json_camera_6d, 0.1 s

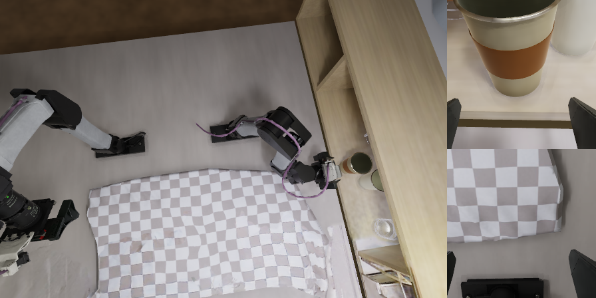R -453 193 610, 6 65 75, -99 12 -3, 87. L 437 78 868, 98 -17 6, 18 97 -19, 83. Camera 907, 0 -22 -97
{"right": {"position": [-0.453, 0.193, 0.610], "rotation": [0.111, 0.746, -0.657, -0.992, 0.124, -0.027], "gripper": 0.087}, "left": {"position": [0.437, 0.078, 0.868], "rotation": [0.024, -0.194, -0.981, 0.178, 0.966, -0.187], "gripper": 0.083}}

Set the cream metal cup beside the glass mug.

{"right": {"position": [-0.453, 0.193, 0.610], "rotation": [0.111, 0.745, -0.657, -0.992, 0.124, -0.026], "gripper": 0.087}, "left": {"position": [0.437, 0.104, 0.862], "rotation": [0.020, -0.202, -0.979, 0.288, 0.939, -0.188], "gripper": 0.078}}
